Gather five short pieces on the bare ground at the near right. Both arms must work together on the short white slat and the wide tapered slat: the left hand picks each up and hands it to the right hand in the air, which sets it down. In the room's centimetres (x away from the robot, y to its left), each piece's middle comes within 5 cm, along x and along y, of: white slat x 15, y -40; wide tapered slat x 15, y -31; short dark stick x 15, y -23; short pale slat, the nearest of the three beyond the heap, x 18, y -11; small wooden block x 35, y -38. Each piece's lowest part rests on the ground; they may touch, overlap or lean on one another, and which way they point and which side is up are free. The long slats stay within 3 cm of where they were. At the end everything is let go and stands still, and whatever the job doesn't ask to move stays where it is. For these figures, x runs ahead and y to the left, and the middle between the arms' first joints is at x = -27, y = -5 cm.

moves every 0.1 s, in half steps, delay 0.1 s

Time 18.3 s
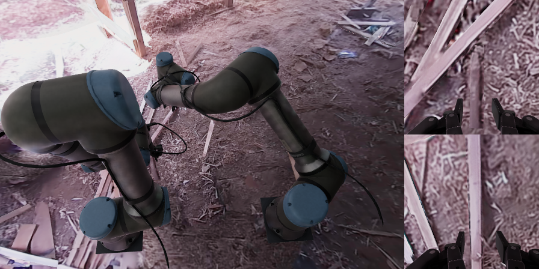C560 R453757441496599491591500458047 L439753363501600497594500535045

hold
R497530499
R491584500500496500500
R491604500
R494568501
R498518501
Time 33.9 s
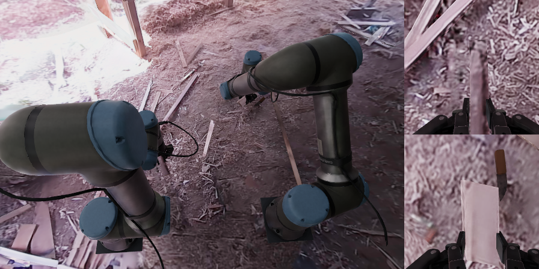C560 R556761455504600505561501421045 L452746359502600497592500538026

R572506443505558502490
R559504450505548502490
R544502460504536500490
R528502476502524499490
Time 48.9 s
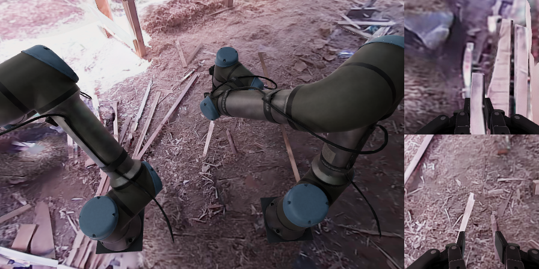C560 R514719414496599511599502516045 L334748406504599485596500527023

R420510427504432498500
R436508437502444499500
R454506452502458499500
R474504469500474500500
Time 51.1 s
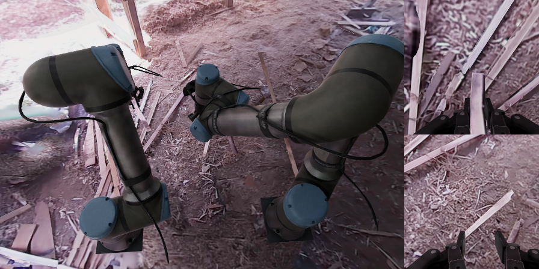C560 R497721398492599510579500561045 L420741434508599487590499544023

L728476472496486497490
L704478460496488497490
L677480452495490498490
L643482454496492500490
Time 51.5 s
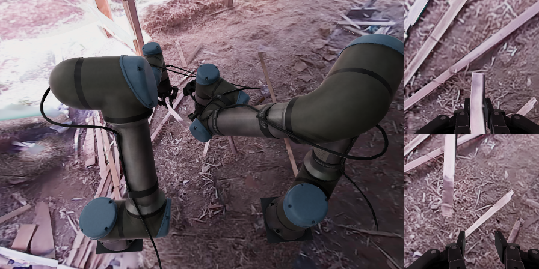C560 R497721398492599510579500561045 L461738429510598485586499552023

L607486463496494500490
L565490476
L527492492
L506494499
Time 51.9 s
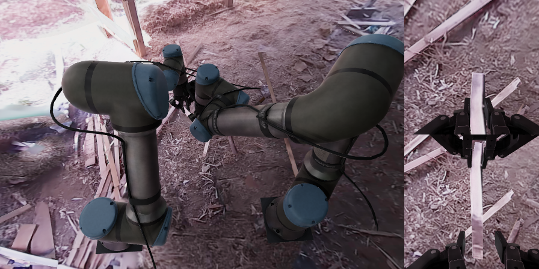C560 R497721398492599510579500561045 L478736422510598483584501554023

L503496501
L503496501
L501496502
L501496502
L501496502
L501496502
L501496502
L501496502
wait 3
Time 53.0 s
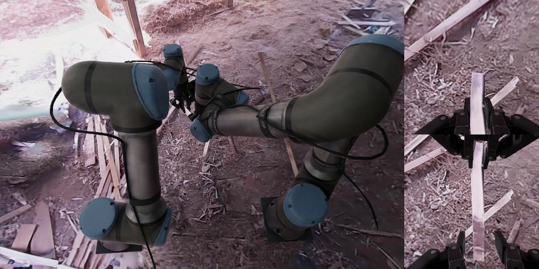C560 R497721398492599510579500561045 L479736422511598483584500555023

hold
R497524504
R493572508
R491592509
R496560505
R498518501
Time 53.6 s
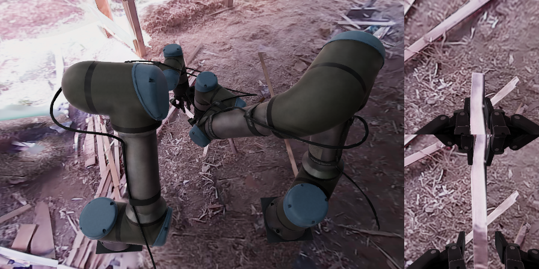C560 R496732399492599510579500561045 L479736422511598483584500555023

hold
hold
hold
R500500500500502500460
R500500500500502500460
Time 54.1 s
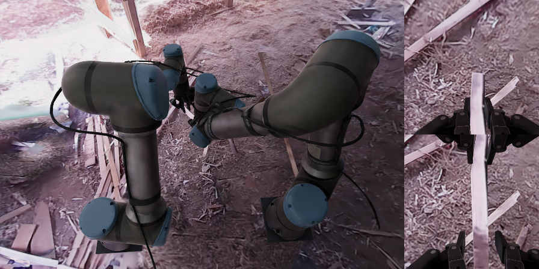C560 R496733399492599510579500561045 L479736422511598483584500555023

R500500500500502500460
R500500500500500500469
R500500500500500500479
R500500500500500500479
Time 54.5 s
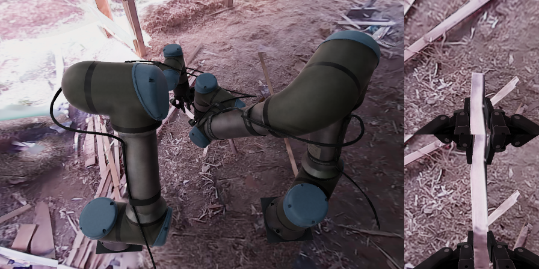C560 R496733399492599510580500560021 L479736422511598483584500555023

R500500500500500500479
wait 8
L500500500500498500540
L500500500500498500540
L500494500500500500540
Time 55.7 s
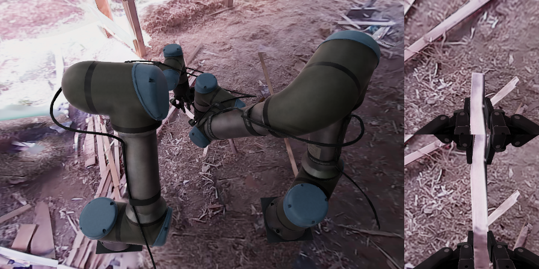C560 R496733399492599510580500560021 L479736422511598483584500555028

L498488501500500500533
L495456507500500500519
L491428514500500500506
L489408517
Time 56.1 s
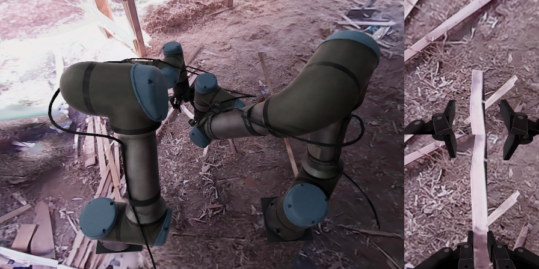C560 R496733399492599510580500560021 L479731423511598483584500555067

L489408517
L492442511
L496476505
hold
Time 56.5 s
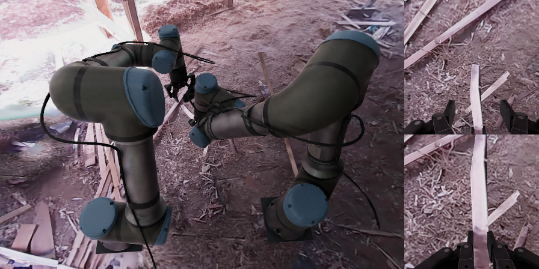C560 R496733399492599510580500560021 L477717425511598483584500555067

hold
R514508504
R551528518501508502490
R606556531503516501490
R660578536504526503490
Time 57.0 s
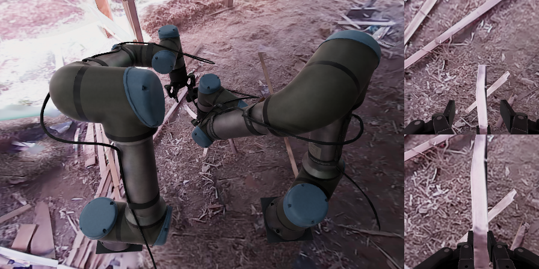C560 R502736401492599511582500558021 L477717425511598483584500555067

R701588527504530503490
R728588509504534503490
R737580481505536502490
R730566455505536502490
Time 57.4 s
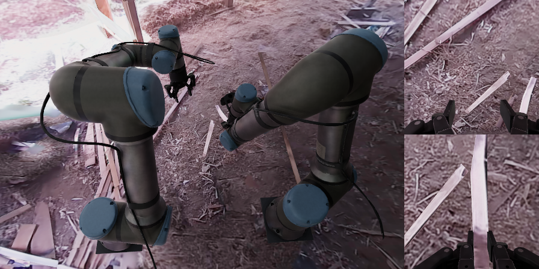C560 R539751405493599515591500541021 L477717425511598483584500555067

R709550437505532502490
R671534430505528502490
R629520435504522500490
R576510456503514501490
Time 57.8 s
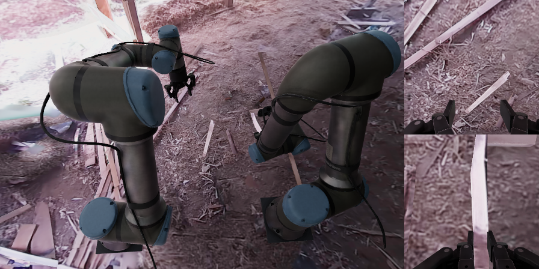C560 R575760394496598520598500522021 L477717425511598483584500555067

R533504482
R507502496
hold
hold
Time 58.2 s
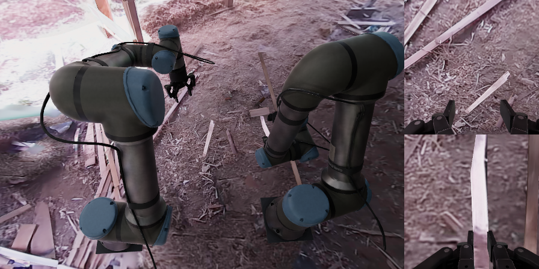C560 R582761390496598521598500517021 L477717425511598483584500555067

hold
R500510500
R499518498
R499526498
R498526501
R496526502
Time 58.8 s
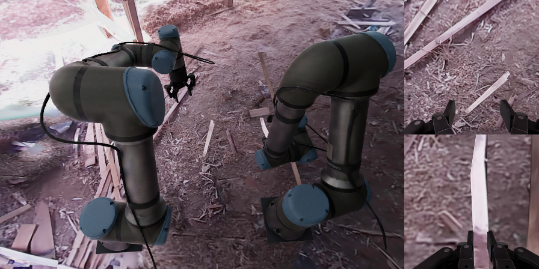C560 R582764390496598521598500517021 L477717425511598483584500555067

R496524502
R498520501
R501514502
R499506503500502500540
